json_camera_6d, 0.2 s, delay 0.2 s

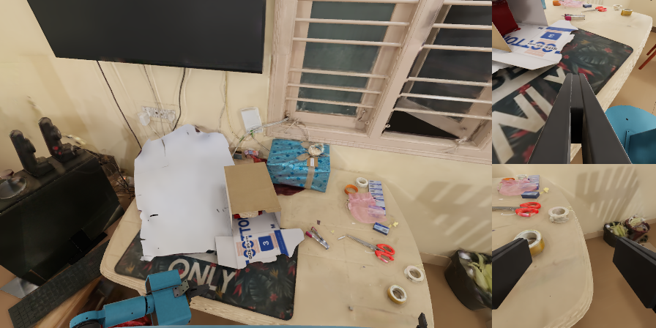R 521 443 632, 46 -18 87, 86 32 -39, 72. L -126 376 705, 78 8 61, 47 58 -67, 0. Base. Camera 831, 0 -75 -66
{"right": {"position": [0.521, 0.443, 0.632], "rotation": [0.214, -0.929, -0.302, 0.863, 0.324, -0.387], "gripper": 0.072}, "left": {"position": [-0.126, 0.376, 0.705], "rotation": [0.408, -0.811, -0.418, 0.467, 0.579, -0.668], "gripper": 0.000}, "base": [0.000, 0.000, 0.000]}

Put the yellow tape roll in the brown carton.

{"right": {"position": [0.522, 0.443, 0.632], "rotation": [0.212, -0.930, -0.302, 0.863, 0.323, -0.388], "gripper": 0.072}, "left": {"position": [-0.126, 0.376, 0.705], "rotation": [0.407, -0.812, -0.417, 0.467, 0.578, -0.669], "gripper": 0.000}, "base": [0.016, 0.013, 0.000]}
